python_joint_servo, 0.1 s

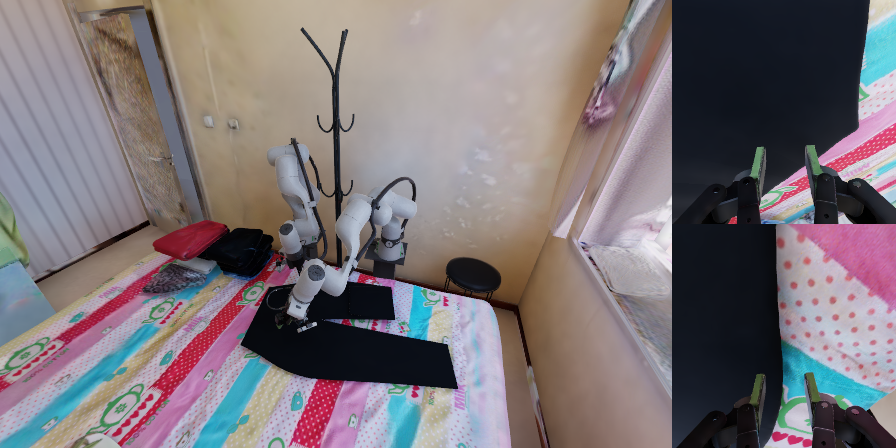R joints -6 14 25 -143 6 148 73, 397 -116 40, -18 10 -98, -83 -55 9, 42. L joints -14 56 -8 -68 -25 133 -59, 743 -50 79, 6 -46 -89, 85 -44 29, 42. Camera 1459 438 1041, -82 -28 -49, -32 95 -1
right.servo_j([-0.106, 0.246, 0.437, -2.499, 0.103, 2.581, 1.267])
right.gripper.move(0.042)
left.servo_j([-0.244, 0.974, -0.142, -1.182, -0.434, 2.319, -1.038])
left.gripper.move(0.042)

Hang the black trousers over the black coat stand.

right.servo_j([-0.096, 0.278, 0.424, -2.497, 0.082, 2.610, 1.281])
